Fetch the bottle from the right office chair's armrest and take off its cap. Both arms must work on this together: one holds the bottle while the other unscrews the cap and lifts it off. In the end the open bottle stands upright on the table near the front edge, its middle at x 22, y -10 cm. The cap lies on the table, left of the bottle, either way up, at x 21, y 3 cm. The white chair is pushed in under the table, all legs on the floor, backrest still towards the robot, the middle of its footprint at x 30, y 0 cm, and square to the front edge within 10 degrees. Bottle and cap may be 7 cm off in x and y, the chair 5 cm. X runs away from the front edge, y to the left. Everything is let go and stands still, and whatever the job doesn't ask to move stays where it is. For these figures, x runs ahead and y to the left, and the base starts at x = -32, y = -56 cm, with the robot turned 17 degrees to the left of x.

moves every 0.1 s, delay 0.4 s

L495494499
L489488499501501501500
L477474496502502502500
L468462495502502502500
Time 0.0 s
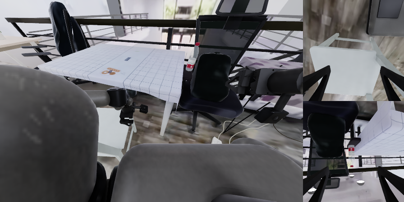C546 R582547315501562578400497503089e617566225 L469616318498600500504500400089e417527263

L459455495503502503500e505452448
L457454493503501503500e510457444
L458451494504501503500
L457449498505501504500
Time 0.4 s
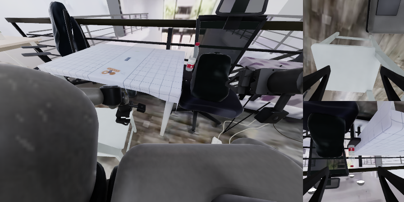C546 R582547315501562578400497503089e617566225 L462608316497600501501501400089e417519255

L457452494504501503500
L458452494504502503500
L456454493503501503500
L456456492503501503500
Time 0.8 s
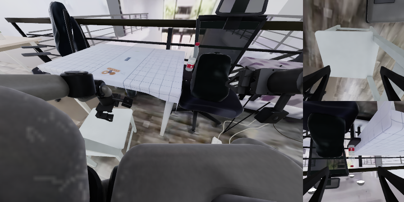C546 R582547315501562578400497503089e617566225 L448590312494600504497504400089e420506234

L455460491503501502500
L454462490504502502500e509504472
L452465489503502502500e507505478
L452466490504502503500
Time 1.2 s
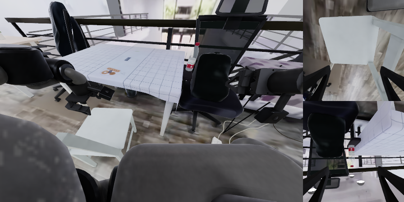C546 R582547315501562578400497503089e617566225 L432573310489599508492507401089e425502218

L451469491504502503500
L449474487503502502500
L453480488503502502500
L460484490502502502500
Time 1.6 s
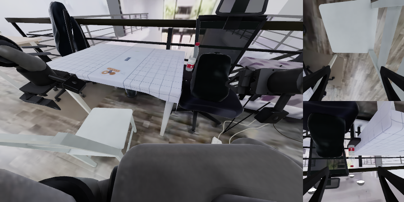C546 R582547315501562578400497503089e617566225 L413559306486598512488510401089e428502209

L474490494
L482494497502501500500
L493499499
L498499501
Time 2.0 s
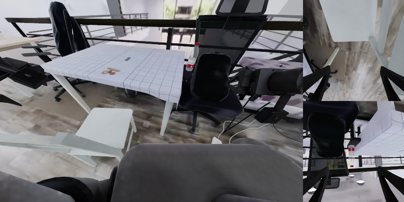C546 R582547315501562578400497503089e617566225 L395550301483597516484513402089e429502207

hold
hold
B496498505
B492496511
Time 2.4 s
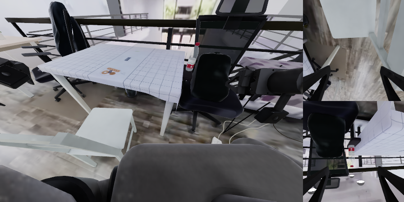C546 R582547315501562578400497503089e617566225 L390549300483597517484514402089e429501207

B488494515
B485492518
B484490518
B484490518
B483489518
B483489518
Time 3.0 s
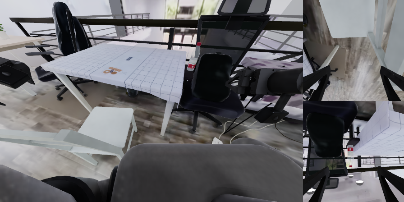C546 R582547315501562578400497503089e617566225 L390549300483597517483515402089e429501208

B483489518
B483489518
B484489518
B484489518
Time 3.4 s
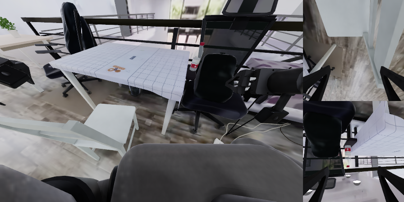C546 R582547315501562578400497503089e617566225 L390549301483597518483515403089e429501208

B484489518
B483490518
B487492512
B491494507
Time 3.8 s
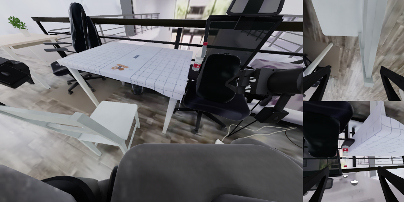C546 R582547315501562578400497503089e617566225 L390549301483597518483515403089e429501208

B495495503
hold
hold
hold
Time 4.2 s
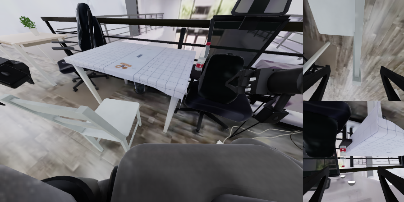C546 R582547315501562578400497503089e617566225 L390549301483597518483515403089e429501208

hold
L499505501502500500495
L499510502504500499495
L498520502506500499482
L497529502508500499485
L497530503508500499484
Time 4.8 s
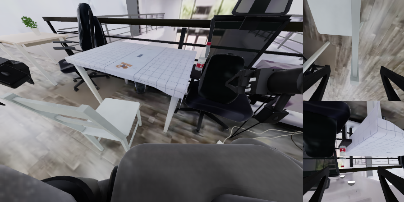C546 R582547315501562578400497503089e617566225 L391548302483597520483517403087e429502208

L495526503507500499493
L495521503506499499490
L495519502504499499494
L494513500503498500494
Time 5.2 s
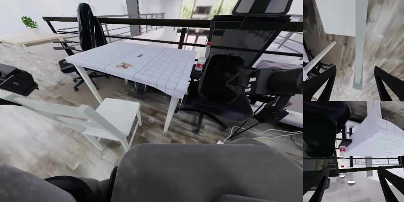C546 R582547315501562578400497503089e617566225 L390558303485594531482528406065e430502207

L495509500
L497505500500499500460
L498503499500499500460
L498502499500499500462
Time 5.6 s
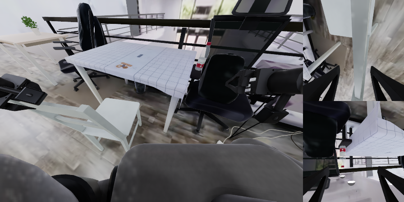C546 R582547315501562578400497503089e617566225 L389564305487592537482535408054e430503207

L500501501500500500482
L501501501500500500483
L500501501500499500483
hold
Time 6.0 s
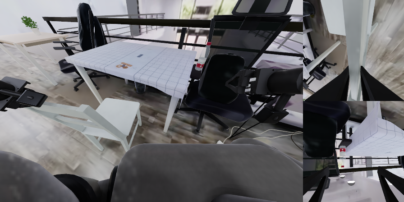C546 R582547315501562578400497503089e617566225 L388566304486592537483535408019e430503207

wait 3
B504497497
B509497494
B514497493
B518498492
L502503504 B520498489
L502500505 B522499486
L503500505 B519499486
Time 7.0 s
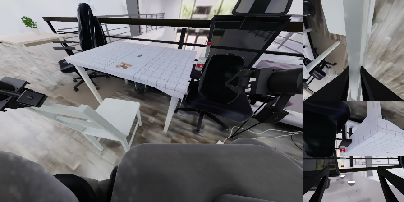C546 R582547315501562578400497503089e617566226 L387566303486592536484534407019e430503206

L506500506 B520500486
L511502509502503498490 B519501487
L514501513503504498490 B519502489
L514500512502504498490 B520503489
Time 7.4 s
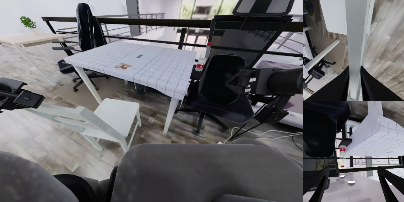C546 R582547315501562578400497503089e617566225 L385566302483592535485533407019e430503206

L517502515503505497490e497500505 B520504488
L517500515503504497490 B522504486
L518502516503505496490e497500505 B519504487
L519500519504505496490 B519505489
